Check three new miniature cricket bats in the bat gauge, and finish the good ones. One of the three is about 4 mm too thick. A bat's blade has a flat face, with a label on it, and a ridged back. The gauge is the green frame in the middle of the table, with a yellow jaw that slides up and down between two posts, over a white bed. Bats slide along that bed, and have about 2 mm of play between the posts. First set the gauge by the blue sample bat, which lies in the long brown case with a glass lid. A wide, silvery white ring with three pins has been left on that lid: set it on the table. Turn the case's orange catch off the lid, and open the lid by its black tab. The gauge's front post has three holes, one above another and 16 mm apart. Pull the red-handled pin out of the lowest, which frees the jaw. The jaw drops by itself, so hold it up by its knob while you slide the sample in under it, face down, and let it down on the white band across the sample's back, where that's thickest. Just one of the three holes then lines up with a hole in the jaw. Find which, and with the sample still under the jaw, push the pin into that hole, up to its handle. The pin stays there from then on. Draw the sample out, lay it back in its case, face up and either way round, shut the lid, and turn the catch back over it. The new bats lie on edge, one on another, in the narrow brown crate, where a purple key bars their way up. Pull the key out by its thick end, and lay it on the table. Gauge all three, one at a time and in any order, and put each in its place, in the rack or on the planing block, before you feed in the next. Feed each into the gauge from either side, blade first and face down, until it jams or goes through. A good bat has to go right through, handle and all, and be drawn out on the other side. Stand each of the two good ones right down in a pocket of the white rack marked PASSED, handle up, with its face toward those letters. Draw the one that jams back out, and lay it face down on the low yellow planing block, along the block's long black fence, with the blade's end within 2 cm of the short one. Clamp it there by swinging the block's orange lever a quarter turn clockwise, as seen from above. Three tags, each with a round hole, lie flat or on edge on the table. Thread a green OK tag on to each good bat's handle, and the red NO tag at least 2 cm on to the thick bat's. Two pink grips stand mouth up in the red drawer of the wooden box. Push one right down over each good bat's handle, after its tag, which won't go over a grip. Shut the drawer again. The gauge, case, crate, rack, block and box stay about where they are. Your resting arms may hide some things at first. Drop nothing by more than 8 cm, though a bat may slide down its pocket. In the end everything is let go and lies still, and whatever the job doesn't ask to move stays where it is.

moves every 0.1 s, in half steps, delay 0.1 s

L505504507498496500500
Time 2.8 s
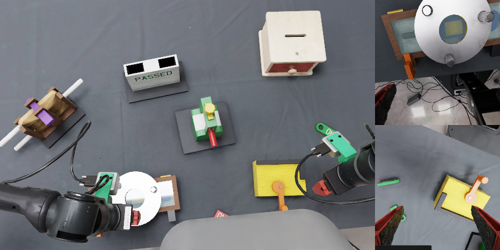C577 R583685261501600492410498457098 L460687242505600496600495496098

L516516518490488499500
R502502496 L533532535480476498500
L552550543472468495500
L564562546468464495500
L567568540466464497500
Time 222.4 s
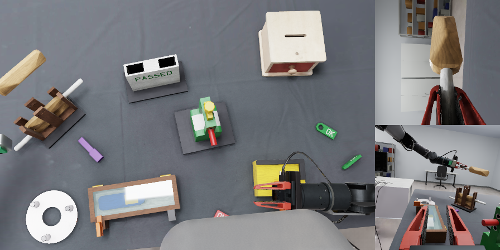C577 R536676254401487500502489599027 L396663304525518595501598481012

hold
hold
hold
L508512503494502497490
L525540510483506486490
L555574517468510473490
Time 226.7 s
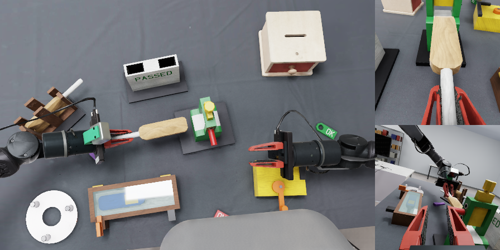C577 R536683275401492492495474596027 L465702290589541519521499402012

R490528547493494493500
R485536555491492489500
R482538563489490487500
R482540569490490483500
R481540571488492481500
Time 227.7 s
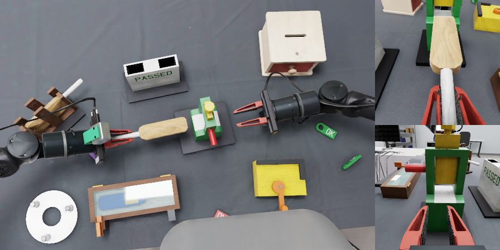C577 R530701302403515479479499598027 L465702290589541519521499402012

R497506512
R500502504
R500502504
hold
hold
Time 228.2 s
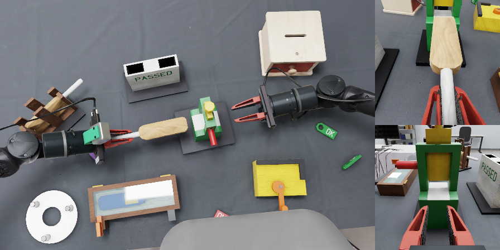C577 R530702304404517479479501598027 L465702290589541519521499402012

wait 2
L510500501
L518500504
L524498506
L528496507
L528496505
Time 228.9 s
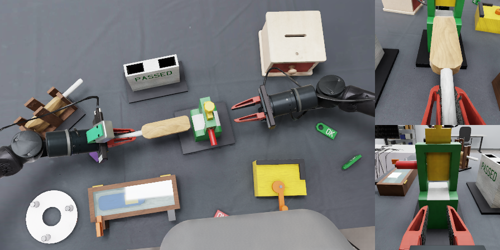C577 R530702304404517479479501598027 L467702291589542519522498402012

L528496505
L526498504
L526500504
L524502502
L524504502
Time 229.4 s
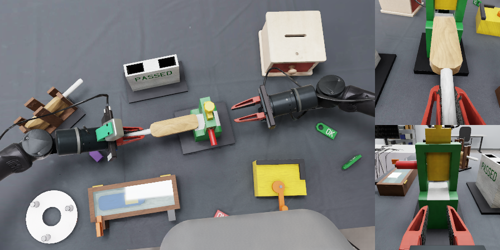C577 R530702304404517479479501598027 L472703292589542519522498402012

L522504502
L522504500
L522504500
L522502500
L520500502
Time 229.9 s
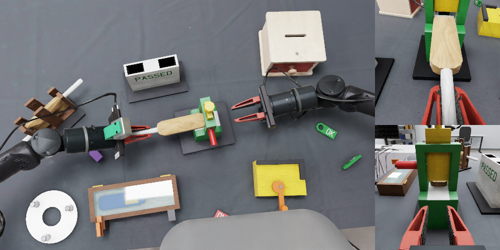C577 R530702304404517479479501598027 L476704293589542519522498402012

L518498502
L516498501
L516498501
L514498501
L514498503
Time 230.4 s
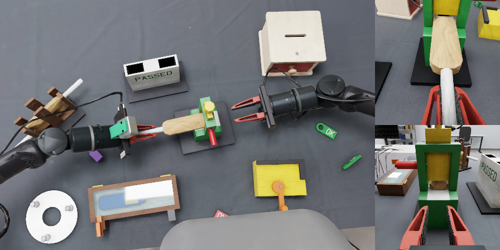C577 R530702304404517479479501598027 L479704293589542519522498402012

L512498503
L512500501
L510500501
L510500501
L508500501
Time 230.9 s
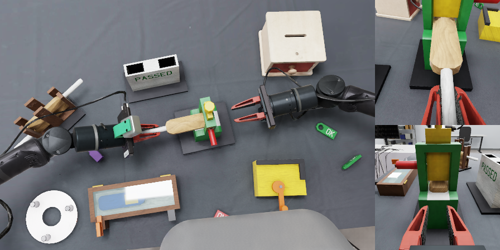C577 R530702304404517479479501598027 L481704294589542519522498402012

L508500501
L510500503
L510500503
L510500501
L510498501
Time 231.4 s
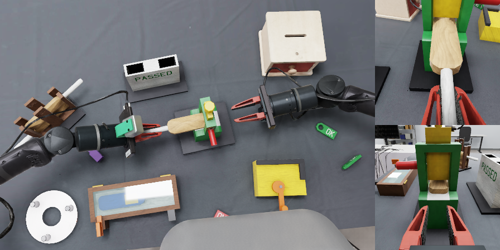C577 R530702304404517479479501598027 L482704294589542519522498402012

L510500501
L512500503
L512500503
L514500501
L514498501
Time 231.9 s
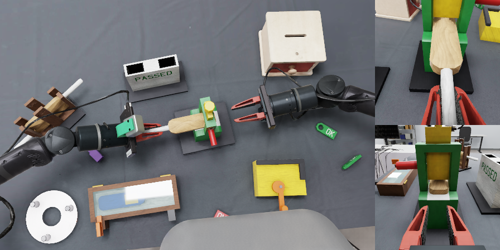C577 R530702304404517479479501598027 L483704294589542519522498402012

L514500501
L512500501
L512498501
L512498501
L512498501
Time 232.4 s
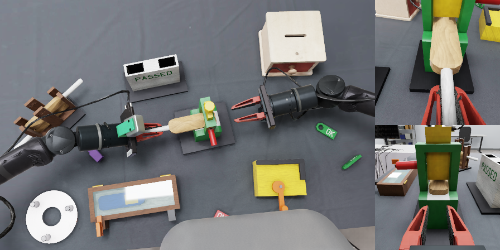C577 R530702304404517479479501598027 L483704294589542519521499402012

L510498501
L510498501
L510498501
L510498501
L510498501
L510498501
L510498501
L510498501
L510498501
L512498501
L514498501
L516496501
L516496501
L516496501
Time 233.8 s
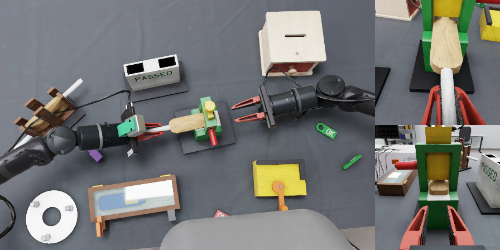C577 R530702304404517479479501598027 L484704294588543519522499402012

L516496501
L516496501
L514496501
L512496501
L512496501
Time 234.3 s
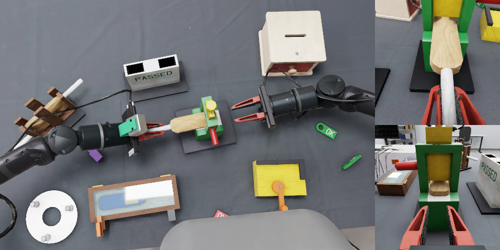C577 R530702304404517479479501598027 L484704295588543519522499402012

L512496501
L512496501
L512496501
L512496501
L512496501
L512496501
L512496501
L512496501
L512496499
L508496501
L504496500
L502498500
L500498500
L498498500
L496498498
L494498499
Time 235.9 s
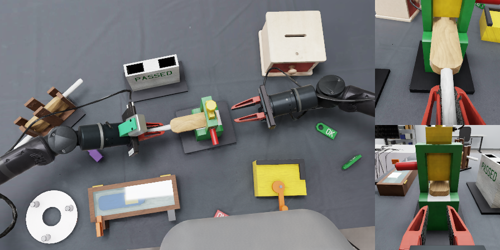C577 R530702304404517479479501598027 L484704295589542519521499402012

L492498499
L490498497
L488500497
L486500497500498502490
L484500499
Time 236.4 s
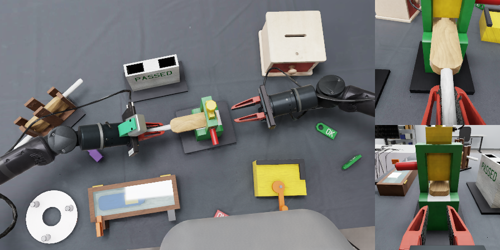C577 R530702304404517479479501598027 L484704295589541519521499402012

L482500496
L482500498
L482500498
L482500498
L482500498
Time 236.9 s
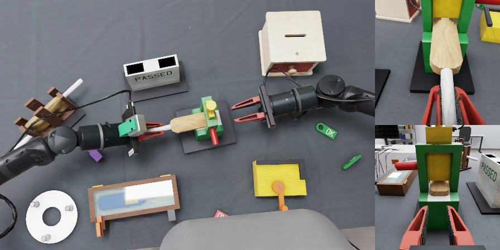C577 R530702304404517479479501598027 L484704295589541519522499402012

L484500499
L484500499
L484500499
L484500497
L484500497
L488500499
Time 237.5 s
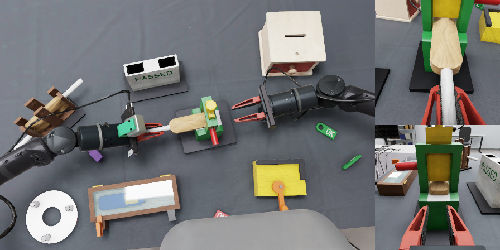C577 R530702304404517479479501598027 L483704294589541519522498402012

L494502501
hold
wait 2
L488500499
L480498498498500498490
L474498498
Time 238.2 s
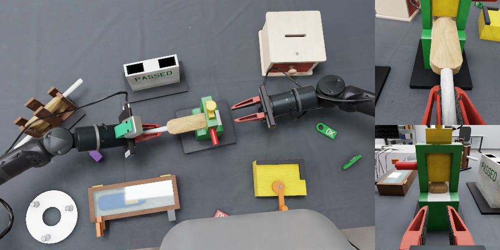C577 R530702304404517479479501598027 L481704294589541519521499402012

L478498500496498496490
L482500498
L484502499
L486502497
L486502497
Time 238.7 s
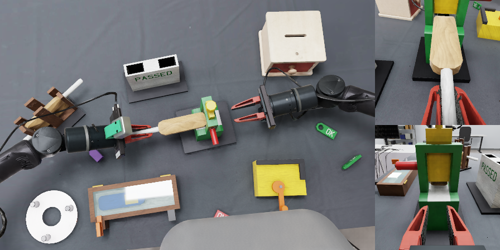C577 R530702304404517479479501598027 L476703293590540519521498402012

L488502497
L490502499
L486494499
L480488496
L476484496
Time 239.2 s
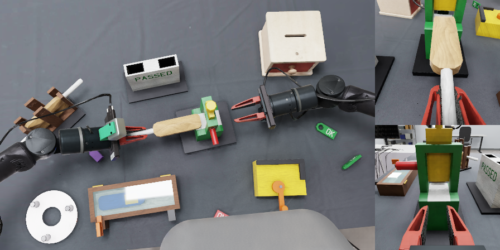C577 R530702304404517479479501598027 L473703292590540518521497402012

L480486500
L492488503
L502492502
L506494503
L506494503
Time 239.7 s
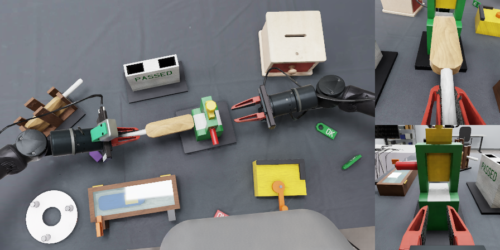C577 R530702304404517479479501598027 L469702291589541519522496403012

L506494503
L506494503
L506494503
L504496502
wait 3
L503490488498504502490
L507472463494510503490
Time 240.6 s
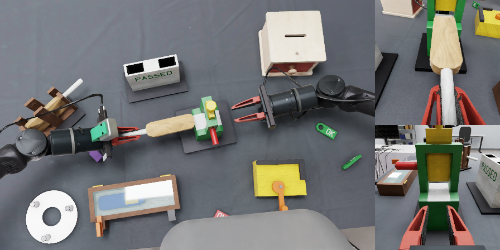C577 R530702304404517479479501598027 L469701291590540518522496403012

L510456441491514505490
L501462450493510507490
L494480477498504504490
L494494497
L496500502
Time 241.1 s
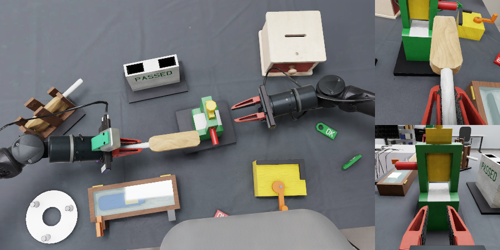C577 R530702304404517479479501598027 L472694282589544509515491401012

L496502502
L496502502
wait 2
L504504496
L517512492500502504490
L538524481497506506490
L563528470496512504490
L586534460494516501490
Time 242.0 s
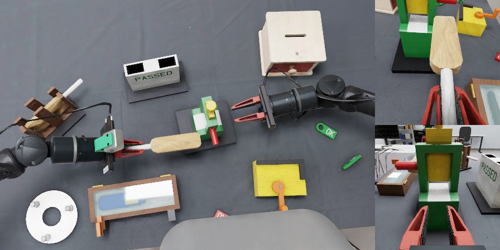C577 R530702304404517479479501598027 L474697281588547508514491401012

L601534453496518502490
L611530446498518500490
L620522443498516496490
L624514441501516494490
L624504439501514490490
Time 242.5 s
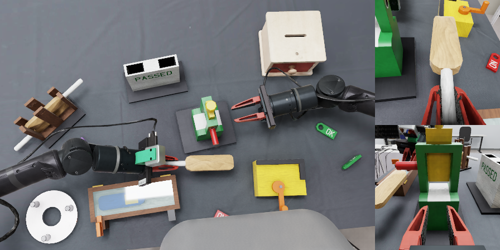C577 R530702304404517479479501598027 L496705271586550497503489401012

L622490439501514486490
L612482440501512484490
L601476447501510484490
L585474452501508484490
L566476462501506486490
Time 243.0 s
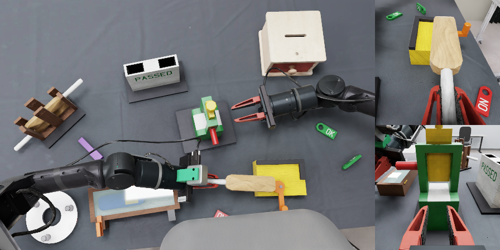C577 R530702304404517479479501598027 L520703260590543492495491401012

L543484472501504490490
L524490484
L511494491
L507496493
L507496495
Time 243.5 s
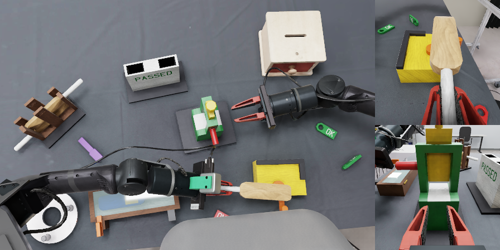C577 R530702304404517479479501598027 L526700257591539490493493401012

L507496495
L507496495
L505498494
L504498496
hold
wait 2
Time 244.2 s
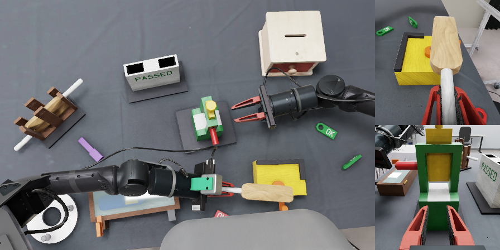C577 R530702304404517479479501598027 L527700256592538490492492401012

L510516517500496502490
L538550550504488504490
L561576574507482507490
L559564558506488505490
L538526522
L516504503
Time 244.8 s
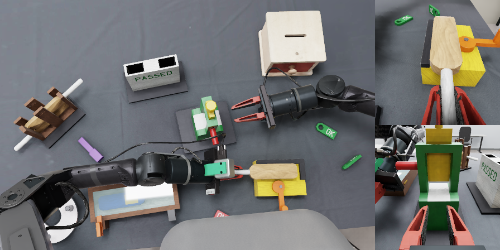C577 R530702304404517479479501598027 L535712268591542500502496400012

hold
L498504504
L498504502
L498502502
L500502502
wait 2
L498508500
L498518500
L500520498
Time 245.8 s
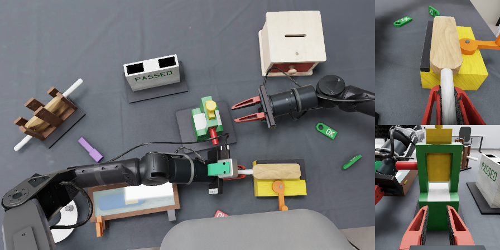C577 R530702304404517479479501598027 L536712268591542500502497400012

L502518498
L504512496
L504510498
L502506498
L502504498
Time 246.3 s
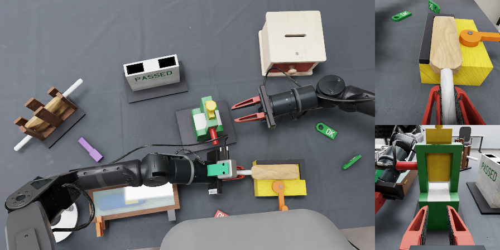C577 R530702304404517479479501598027 L536716268591542500502496400012

hold
hold
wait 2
L500502500498500498519
L500502500498500500519
L500502500500498500515
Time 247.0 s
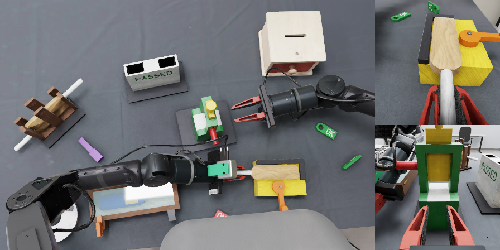C577 R530702304404517479479501598027 L537716267591541500502496400022

hold
hold
hold
hold
L488496501
L478492502
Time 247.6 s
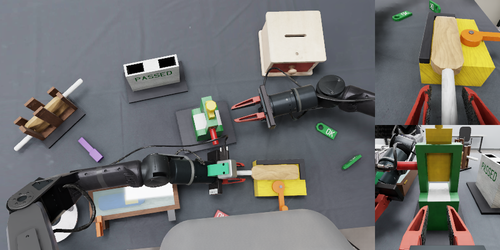C577 R530702304404517479479501598027 L537717268591541500502496400030

L476488502
L471490505
L475488506
L481490506
L483490506
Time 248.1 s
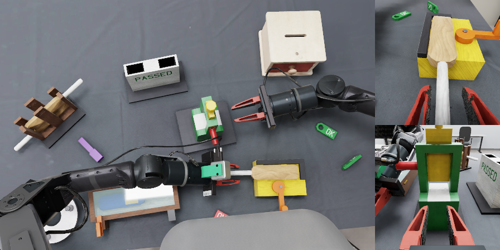C577 R530702304404517479479501598027 L533715266591541500502495400030

L483490506
L483490506
L483490506
L485490507
L487492507
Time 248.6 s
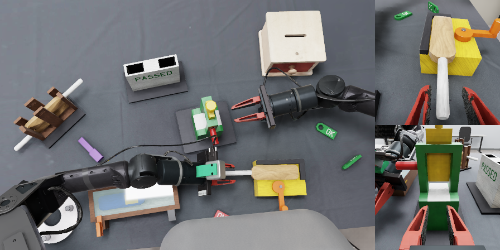C577 R530702304404517479479501598027 L530714267591541500502495400030

L487492505
L489492505
L489492505
L489492505
L491492505
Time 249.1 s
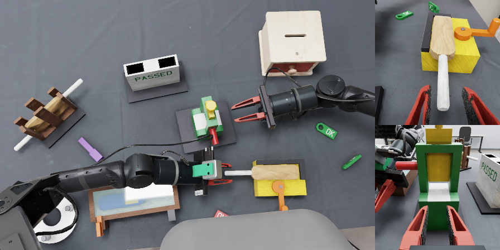C577 R530702304404517479479501598027 L527713267591541500502495400030

L491494505
L493494505
L493494505
L495486506
L496480504
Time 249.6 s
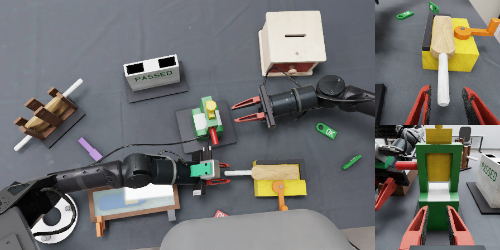C577 R530702304404517479479501598027 L526712267591541500502495400030

L496484504
L495492506
L497496506
L497496506
L498496504
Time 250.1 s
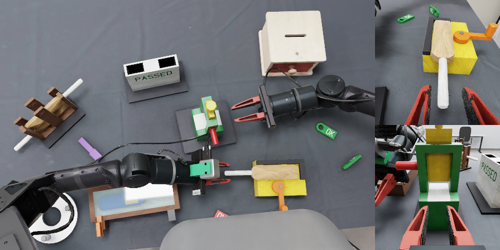C577 R530702304404517479479501598027 L526710267591540500502495400030

hold
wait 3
R500500498502498500500
R499498492506494501500
R497496484512490503500
R494490475520486506500
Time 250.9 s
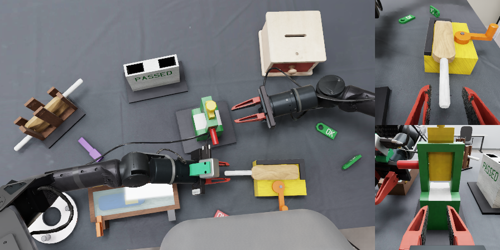C577 R530702304404518478477499597027 L526709267591541500502496400030

R491488467526482506500
R490484457530478507500
R491484449535474511500
R493484445541470514500
R496486439543468514500
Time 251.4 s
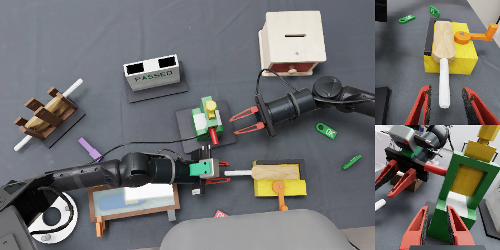C577 R528700295408519467462472588027 L526709267591541500502496400030

R498482436547464516500
R502484432548460521500
R504486430552458523500
R507488428554456525500
R513490427556454529500
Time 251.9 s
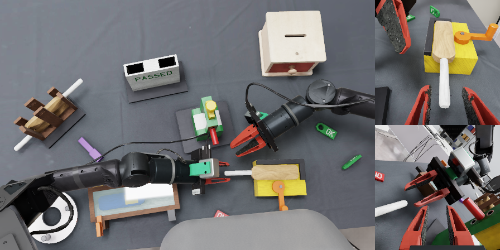C577 R529697278419524447447432551027 L526709267591541500502496400030

R517494429555452531500
R522496432555450533500
R526498436555446535500
R530502440553446537500
R531504443553444539500
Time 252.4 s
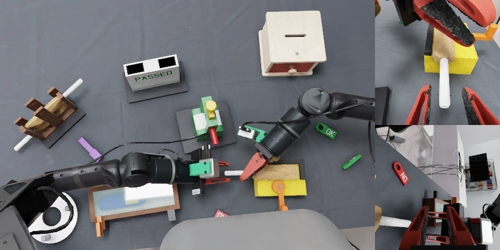C577 R535697261438534429464408487027 L526709267591541500502496400030

R535506447551442539500
R534508455548442541500
R536510463548440541500
R537510467544440540500
R537510473542440540500
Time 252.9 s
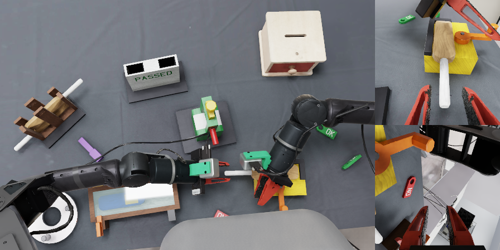C577 R544700250462550422517421441027 L526709267591541500502496400030

R536512479539440538500
R534510485537440536500
R531510491535442533500
R529510495533444533500
R526510498529446531500
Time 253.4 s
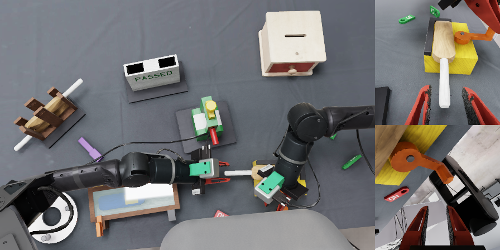C577 R552704246483567428571457444027 L526709267591541500502496400030

R526508502528448527500
R524506506526450524500
R520504506522454522500
R515504507520458518500
R513502507517462516500
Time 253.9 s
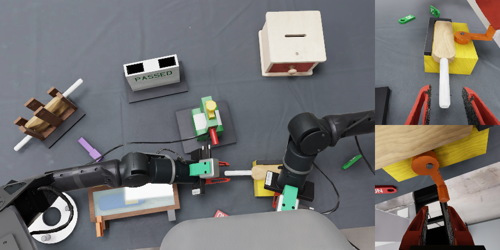C577 R558706247495579439596486475027 L526709267591541500502496400030

R511500507515466513500
R509500507513472511500
R508500505511476509500
R506500505507482507500
R502500502504490504500
